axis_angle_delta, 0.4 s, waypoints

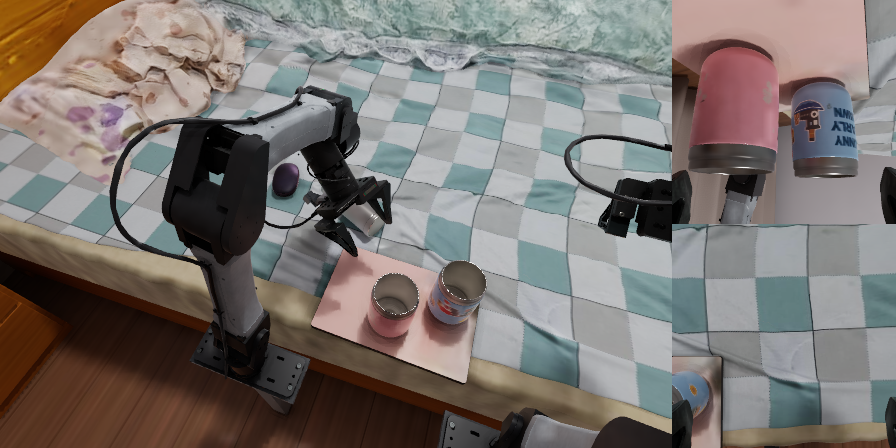R 273 -274 305, 47 0 -88, 0 -100 -1, 98. L 246 85 152, -28 -63 -72, 92 -40 -2, 93. Camera -113 8 699, 54 21 -82, 35 -94 -1

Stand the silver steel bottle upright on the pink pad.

right position: 0.0 0.0 0.0; gripper: 9.8
left position: 13.9 9.4 -4.6; rotation: 0.73 -0.67 -0.14 20.0; gripper: 9.2
